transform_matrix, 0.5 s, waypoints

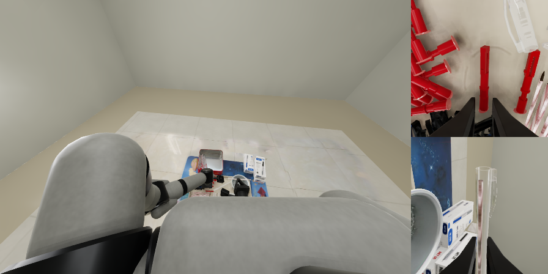R 359 -131 148, 95 -6 -31, 31 0 95, 8. L 381 55 15, -4 -1 -100, -100 -3 4, 14. Base. Camera 66 61 808, 70 0 -71, 1 -100 0
right matrix: 0.052 0.307 0.950 0.359 0.998 0.003 -0.056 -0.131 -0.020 0.952 -0.306 0.148; gripper: 0.008
left matrix: 0.035 -0.999 -0.036 0.381 -0.999 -0.035 -0.008 0.055 0.007 0.037 -0.999 0.015; gripper: 0.014
base: 0.000 0.000 0.000

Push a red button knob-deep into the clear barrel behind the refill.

right gripper: 0.004
left matrix: 0.032 -0.999 -0.036 0.381 -0.999 -0.031 -0.008 0.054 0.007 0.036 -0.999 0.013; gripper: 0.002
